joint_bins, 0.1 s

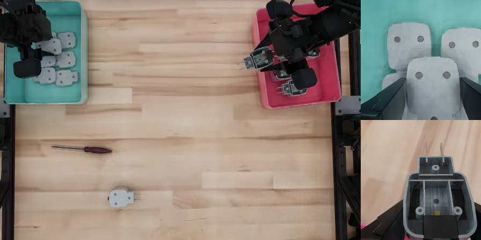R joints -48 84 54 -44 -34 -60, 151 -193 131, -21 57 -80, 95 30 -3, 42. L joints 68 87 41 -35 16 61, 215 320 37, 3 -31 -95, -100 -10 0, 41. Camera -3 3 700, 4 -2 -100, -1 -100 2

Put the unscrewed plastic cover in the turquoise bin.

113 115 121 115 133 117 111 128 128 128 128 128 128 110
